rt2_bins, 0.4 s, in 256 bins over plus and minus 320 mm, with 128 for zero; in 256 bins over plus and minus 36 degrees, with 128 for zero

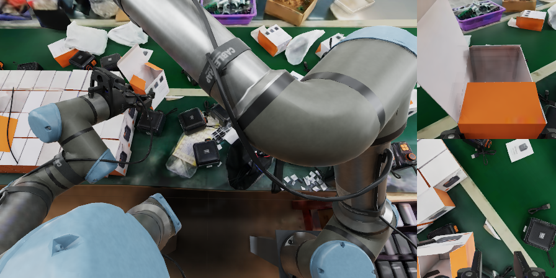R 614 194 332, 6 13 -99, 80 -59 -3, 37. L 486 234 196, 71 -41 -56, -51 -86 -2, 62. Camera 76 8 752, 40 2 -92, 2 -100 -2

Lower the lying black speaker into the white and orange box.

0 140 118 109 129 151 54 149 128 128 128 128 128 128 189
